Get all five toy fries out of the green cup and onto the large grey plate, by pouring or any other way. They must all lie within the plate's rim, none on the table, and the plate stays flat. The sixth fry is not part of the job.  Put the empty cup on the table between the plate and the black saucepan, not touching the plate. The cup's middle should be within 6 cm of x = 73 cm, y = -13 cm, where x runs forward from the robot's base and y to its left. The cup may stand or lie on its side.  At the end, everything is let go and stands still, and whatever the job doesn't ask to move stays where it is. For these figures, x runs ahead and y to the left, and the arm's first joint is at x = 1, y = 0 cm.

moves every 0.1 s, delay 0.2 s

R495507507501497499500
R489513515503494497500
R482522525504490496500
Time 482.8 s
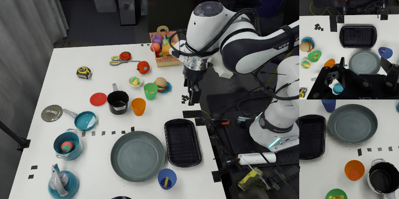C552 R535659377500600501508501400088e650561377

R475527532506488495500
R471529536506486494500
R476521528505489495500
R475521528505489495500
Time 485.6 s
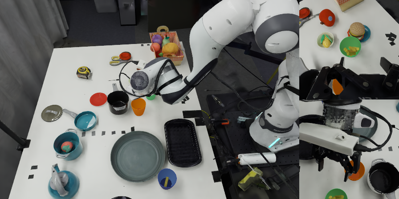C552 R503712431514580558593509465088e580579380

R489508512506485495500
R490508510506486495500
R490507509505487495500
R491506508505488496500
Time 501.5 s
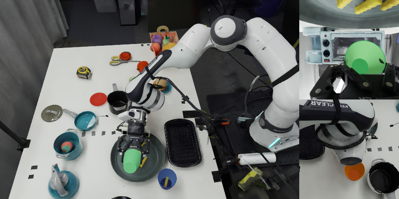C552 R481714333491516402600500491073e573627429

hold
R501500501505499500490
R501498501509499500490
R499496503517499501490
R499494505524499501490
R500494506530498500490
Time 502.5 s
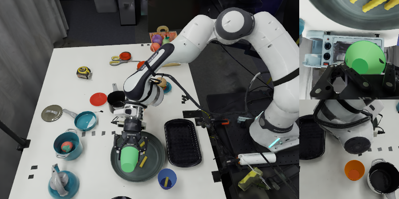C552 R478711335493541409600507496073e572612421

R498501527534501499490
R496500530534501500490
R494500531533502500490
R492499532533502501490
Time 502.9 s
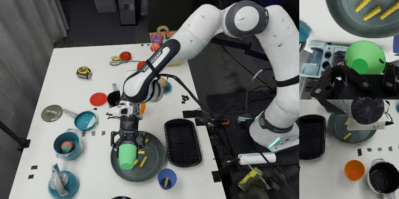C552 R476711339496566425600508502073e573599410

R490498532532502502490
R488497533531502502490
R486496534530503503490
R483496534530503504490
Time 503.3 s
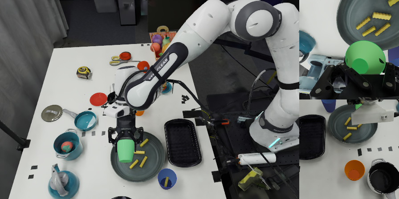C552 R474712346497584445599508507073e573591399

R481496534529503504490
R480496533528502504490
R479497533527502505490
R479498534527502505490
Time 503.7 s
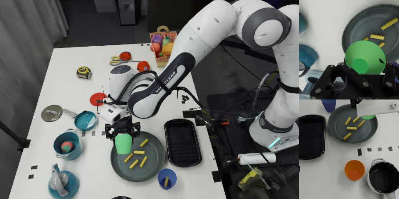C552 R471712356496596472599507511073e573588389

R480499534527502504490
R480500533527502504490
R479501532526502504490
R478505531526502504490
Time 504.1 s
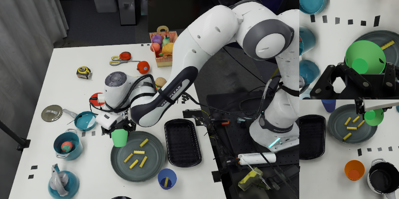C552 R465713368492600504598507516073e571588380

R477508532526502504490
R476512532526501504490
R476514531526501504490
R475517531526501504490
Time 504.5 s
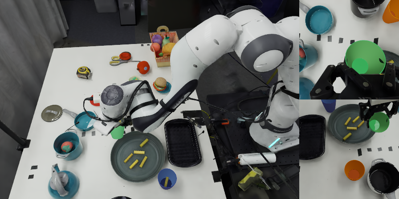C552 R461714378490595528598505520073e569591373

R475520530526501504490
R476524527524501505490
R478526523521500505490
R481523516516500505490
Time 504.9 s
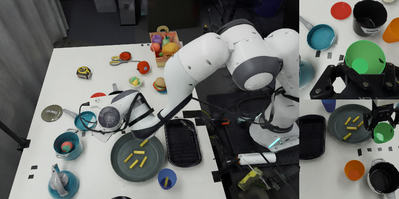C552 R457719388488584552598500522073e564599366

R484522511512501504490
R487518507508501504490
R489516504506502504490
R491511502504502504490
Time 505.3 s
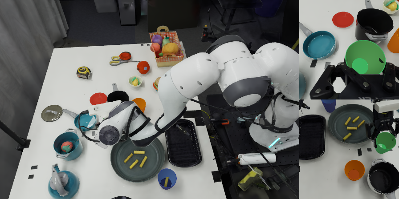C552 R453726394486574565597497524073e559609361

R493510500502502504490
R494509498501502504490
R495509498501502503490
R496509497501501503490
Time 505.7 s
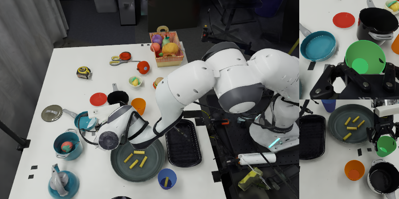C552 R452730396486572568597497524073e558614360

R496510497500501503490
R497511497500502503490
R497508497500502504490
R496506497500502504490
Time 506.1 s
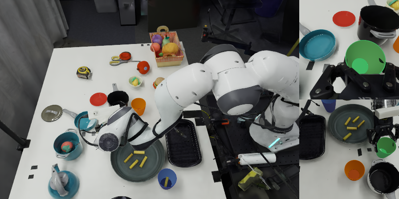C552 R452733396486571569597497524073e557616360

R496503497500501503490
R496502496500501503490
R497501496500501503490
R497502496500501503490
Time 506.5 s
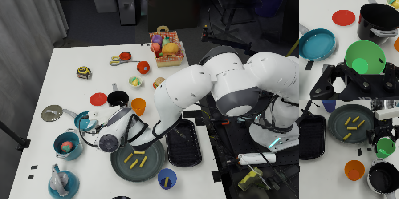C552 R451734396486571569597497523073e557617360

R498502497500501503490
R498502498
R499501499
hold
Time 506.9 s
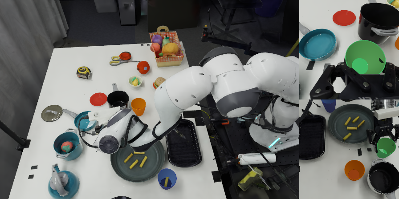C552 R451734396485571569597499522073e557618359

hold
R499501500499500500515
R499501500499499500515
R499501499499500500515
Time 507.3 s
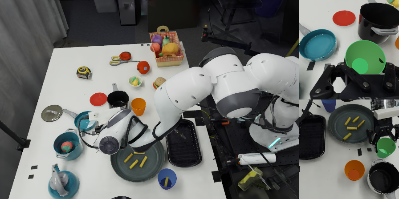C552 R451734396485570570598499522073e557618359

R500501500499500500510
hold
hold
hold
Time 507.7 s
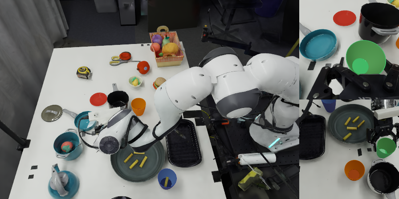C552 R451734395484570569597500522088e557618359

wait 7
R502497496
R502494492499500499500
R504483485495500498500
R506471478492500498500
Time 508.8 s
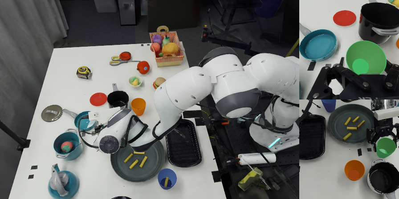C552 R451734396484571569598500522088e557618359

R508457475487500496500
R512448476482500494500
R515445482480499492500
R517445488479499492500
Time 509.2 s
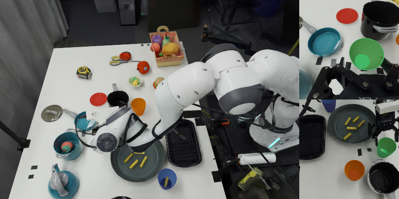C552 R449729390484576563598502522088e558613360

R517455493482499492500
R518465494485498493500
R517480495490498493500
R517490494495498494500
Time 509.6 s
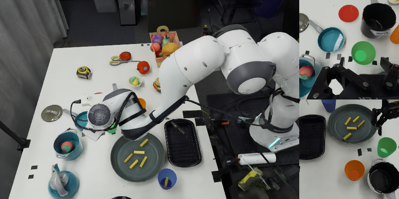C552 R449714386487587547598503521088e562602367

R516497494498498495500
R515499495499499495500
R513498496499499496500
R512496497499499496500
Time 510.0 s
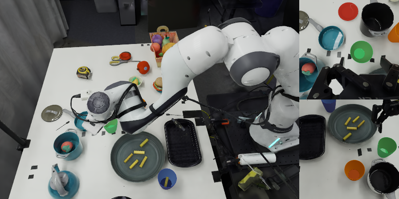C552 R450711386488590542598503521088e564598370

R510495499500499497500
R508495499
R505497500
R502499500
